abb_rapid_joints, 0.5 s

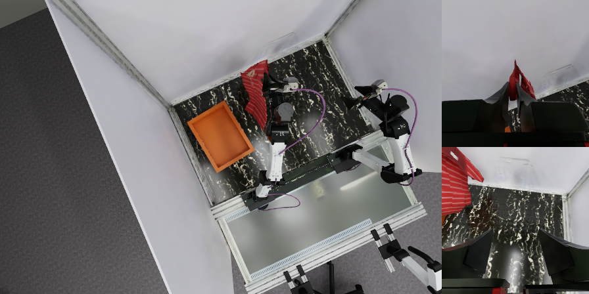R joints -3 61 74 -32 -14 -2, 331 -285 361, 93 19 -30, 19 -98 -3, 84. L joints -25 117 144 -21 -9 17, 536 98 510, 96 -27 10, -23 -93 -29, 12. Camera 289 420 1354, 7 -2 -100, -42 -91 -1
T_ROB_R: MoveAbsJ [-2.9,60.5,74.3,-31.7,-13.9,-2.3], vmax, fine, tool0;
T_ROB_R: g_MoveTo 83.6;
T_ROB_L: MoveAbsJ [-24.9,117.4,144.0,-20.9,-8.6,16.8], vmax, fine, tool0;
T_ROB_L: g_MoveTo 11.7;

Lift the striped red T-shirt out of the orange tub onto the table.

T_ROB_L: MoveAbsJ [-24.8,117.2,143.9,-21.3,-8.9,16.6], vmax, fine, tool0;
T_ROB_L: g_MoveTo 0.0;
